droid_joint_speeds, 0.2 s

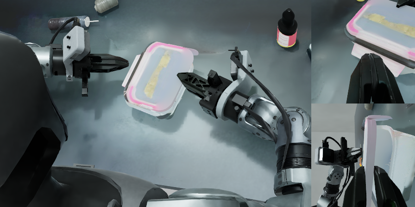R joints -23 -29 7 17 97 56 22, 272 -52 74, 48 86 -16, -7 -15 -99, 10. L joints -41 47 -34 25 -34 -4 -61, 303 72 69, 19 -90 -39, -98 -21 2, 0. Camera -17 -195 715, 34 27 -90, 14 -96 -23

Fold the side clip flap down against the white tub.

[-0.05, 0.00, 0.07, 0.10, -0.10, 0.01, 0.16, 1.00, -0.01, -0.26, -0.06, 0.47, 0.15, -0.35, -0.03, 1.00]
